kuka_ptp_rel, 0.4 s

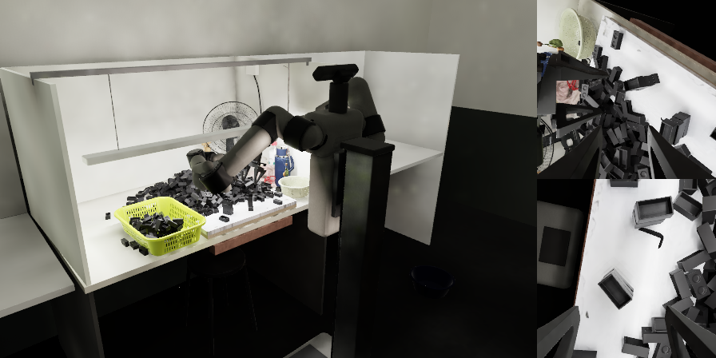R joints -59 27 -67 -79 8 21 -61, 489 -23 135, -8 36 -93, 98 20 0, 68. L joints -14 57 -18 -115 -22 -46 -53, 424 92 202, 12 -72 -68, -35 61 -71, 35. Camera -848 990 753, 72 -60 -34, -64 -77 0

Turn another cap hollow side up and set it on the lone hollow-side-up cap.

R: PTP_REL {A1 0.18, A2 1.82, A3 -0.12, A4 0.38, A5 -0.20, A6 -0.05, A7 0.39}
R: GRIP(69.4)
L: PTP_REL {A1 -0.78, A2 -3.84, A3 0.15, A4 1.86, A5 -3.66, A6 -3.70, A7 1.20}
L: GRIP(36.7)
